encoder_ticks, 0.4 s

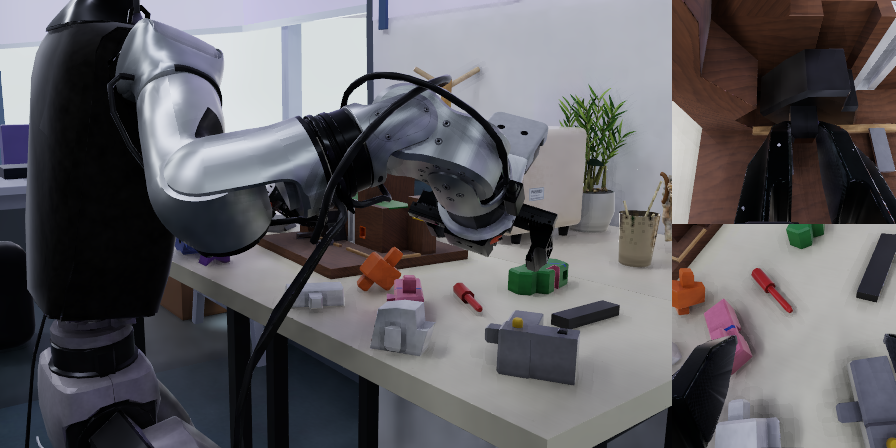R joints 11 -58 -41 -8 35 47 62, 236 -300 98, 69 49 -53, 44 -87 -23, 82. L joints -15 31 -1 -30 -61 65 34, 322 148 41, 79 -11 -60, -11 -99 3, 14. Camera -232 -733 236, 55 81 -19, 83 -56 0
2170,1390,1583,1962,2443,2583,2748,82,1879,2401,2040,1709,1358,2784,2440,14

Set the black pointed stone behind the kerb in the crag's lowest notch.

2170,1390,1583,1962,2443,2583,2748,82,1891,2410,2050,1713,1374,2770,2446,0
